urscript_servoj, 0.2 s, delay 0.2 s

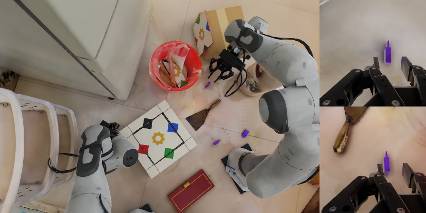R joints -6 32 -20 -113 38 101 19, 452 -388 53, -29 65 -71, 91 40 0, 35. L joints 1 13 -11 -144 101 157 47, 486 232 49, 48 26 -84, 48 -88 0, 39. Camera 373 42 1100, 8 -11 -99, -49 -87 5
servoj([-0.1001, 0.5622, -0.3484, -1.9787, 0.6597, 1.7586, 0.3253]) # right
rq_move(154) # right
servoj([0.0180, 0.2254, -0.1855, -2.5125, 1.7571, 2.7466, 0.8275]) # left
rq_move(143) # left

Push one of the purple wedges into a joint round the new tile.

servoj([-0.1011, 0.5617, -0.3486, -1.9821, 0.6570, 1.7581, 0.3264]) # right
servoj([0.0165, 0.2077, -0.1848, -2.5164, 1.7479, 2.7459, 0.8352]) # left
rq_move(144) # left
